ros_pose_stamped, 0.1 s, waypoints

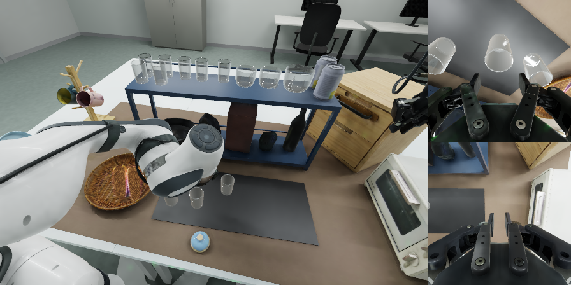R 438 -373 404, 26 2 -97, 5 -100 0, 22. L 342 156 126, 28 19 -94, -58 82 -1, 64. Camera -36 26 700, 72 13 -68, 19 -98 2
right_pose: {position: {x: 0.4382, y: -0.3728, z: 0.4042}, orientation: {x: -0.991, y: -0.025, z: -0.130, w: 0.005}}
right_gripper: {position: 0.0215}
left_pose: {position: {x: 0.3420, y: 0.1560, z: 0.1260}, orientation: {x: -0.298, y: 0.939, z: 0.048, w: 0.166}}
left_gripper: {position: 0.0641}

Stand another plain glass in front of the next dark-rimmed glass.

right_pose: {position: {x: 0.4379, y: -0.3730, z: 0.4040}, orientation: {x: -0.991, y: -0.026, z: -0.134, w: 0.005}}
right_gripper: {position: 0.0217}
left_pose: {position: {x: 0.3428, y: 0.1561, z: 0.1039}, orientation: {x: -0.299, y: 0.938, z: 0.052, w: 0.166}}
left_gripper: {position: 0.0716}
